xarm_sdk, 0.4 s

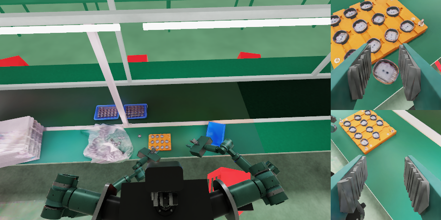R 416 -199 175, 49 54 -69, 74 -67 0, 39. L 412 55 71, 61 -42 -68, -57 -82 0, 28. Camera -137 1 1440, 56 -2 -82, -5 -100 -1
right.set_servo_cartesian([415.7, -199.3, 174.6, 179.7, -46.6, 48.1])
right.set_gripper_position(411)
left.set_servo_cartesian([412.4, 54.6, 70.9, -179.8, -47.4, -34.8])
left.set_gripper_position(301)

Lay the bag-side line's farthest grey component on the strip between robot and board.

right.set_servo_cartesian([415.9, -199.3, 174.8, 179.8, -46.6, 48.0])
right.set_gripper_position(390)
left.set_servo_cartesian([406.1, 30.5, 32.0, -179.7, -47.3, -35.6])
left.set_gripper_position(0)
